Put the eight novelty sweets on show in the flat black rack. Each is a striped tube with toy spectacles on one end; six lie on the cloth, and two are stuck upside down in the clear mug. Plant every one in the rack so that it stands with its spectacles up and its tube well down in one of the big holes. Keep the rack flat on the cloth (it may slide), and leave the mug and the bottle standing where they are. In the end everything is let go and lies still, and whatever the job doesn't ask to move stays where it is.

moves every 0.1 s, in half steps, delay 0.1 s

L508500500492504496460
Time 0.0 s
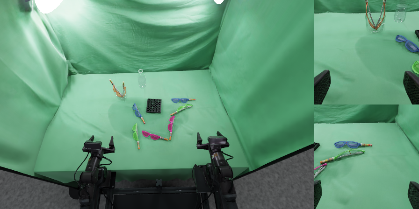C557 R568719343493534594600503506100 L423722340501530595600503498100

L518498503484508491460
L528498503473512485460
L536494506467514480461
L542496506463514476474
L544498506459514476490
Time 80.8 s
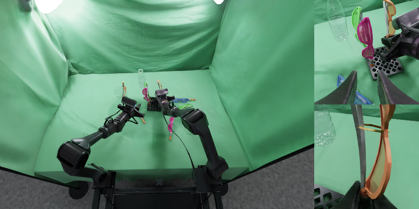C557 R504747427479543588597500523006 L469716389536546581591501459028

R495508486514496505494
R495508488500496500494
R494510490492498498494
R494508492486498495494
R494508492488498495494
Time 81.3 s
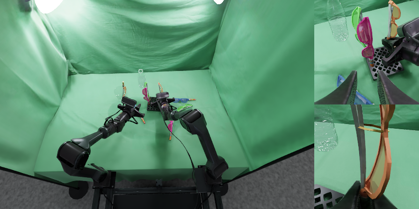C557 R503747427478538590597500524006 L469716389536546581591501459028

R494508492490498498494
R496508492
R496508492
R496508492
R494508492
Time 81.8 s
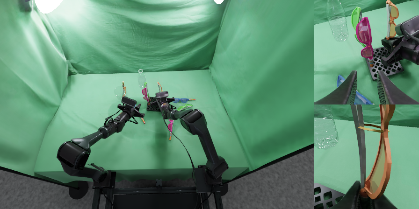C557 R503747427478540589597500524006 L469716389536546581591501459028

R496508492
R498508494
R500506494
R500506496
R500506496
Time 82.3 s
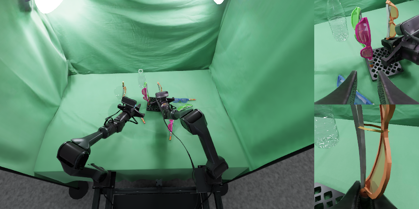C557 R503747426478541588597500525006 L469716389536546581591501459028

R500506496
R500506496
R500506496
R500506496
R500504496
R500504496
R500504498
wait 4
R500502500500500500522 L485482515498498500500
R500502500500500500522 L473466531
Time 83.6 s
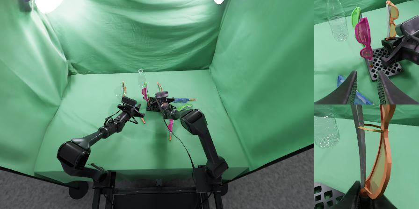C557 R503747426477542588597500525011 L469715390535546581592500460028

R503498488500500498516 L456454544496494504500
R505480486502500500500 L448450548496492510500
R507468484 L450454542493492512500
R509458474504498500500 L446458544493488516500
R510454464504496500500 L442462547491484520500
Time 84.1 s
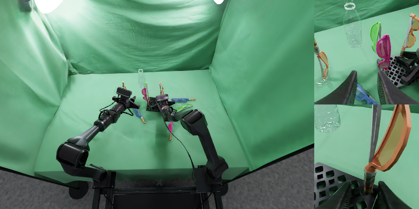C557 R504751420478547585597499526027 L460706400529551581594503465028

R512454464504496500500 L444468548493484522500
R508444460504502510500 L442480553493480522500
R504432456505508520500 L439486559493478522500
R500430460505512526500 L443490556493478518500
R500424456507516532500 L454504554493482512500
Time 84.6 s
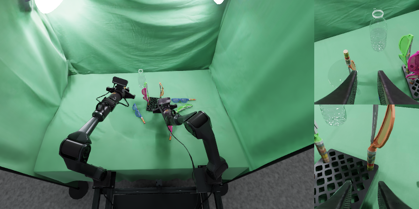C557 R506746408476550583597504526027 L450700411511557582596515476028

R500418452508518538500 L461516556496486508500
R500426464509516532500 L472518545496490506500
R498424464508514536500 L483512525498494504500
R496420460508516540500 L490504510
R497430470511514533500 L492498502
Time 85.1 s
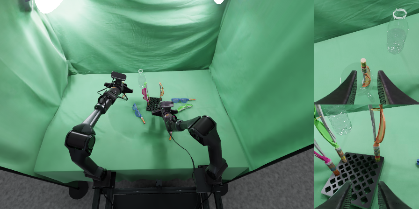C557 R505736396474547585596524516027 L445703419505559580596518481028

R495428468510514536500 L492496502
R494424462508514540500 L494498502
R492418454508514546500 L494498502
R490414454508514550500 L494498502
R490416456506514550500 L496498500
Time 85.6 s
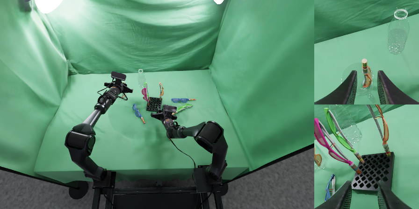C557 R503726384469539587586550508027 L445703419504559581597519482028

R490418456506514552500
R490422458504514552500
R492424460504514552500
R492426464504512552500
R492426466502512552500
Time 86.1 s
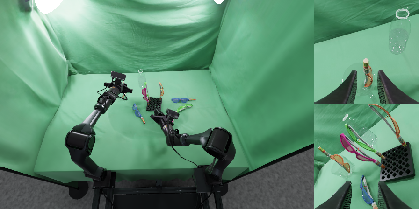C557 R499715374464531588566575500027 L445703419504559581597519482028

R489428467502512552500
R489430469500512550500
R491434474498512550500
R491436478498514550500
R494444490500512538500
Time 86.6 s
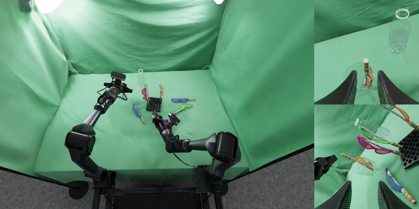C557 R496709366461526589543590493027 L445703419504559581597519482028

R494444494502512536500
R492442496502512538500
R492442498502512536500
R492444502500512536500
R492446506500514536500
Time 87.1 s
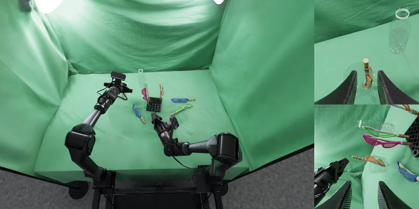C557 R494705364462523590525596486027 L445703419504559581597519482028

R492448506500514536500
R491452512500518534500
R493460520501518532500
R493468520501516526500
R497472516503512518500
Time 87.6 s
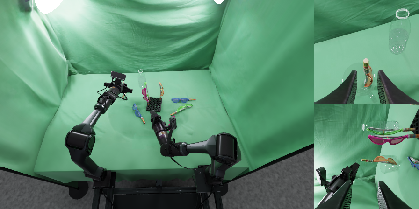C557 R492702364466520592506598481027 L445703419504559581597519482028

R501472514506508510500
R501470512508506508500
R502470510508506506500
R502470510508506506500
R502476508506504504500
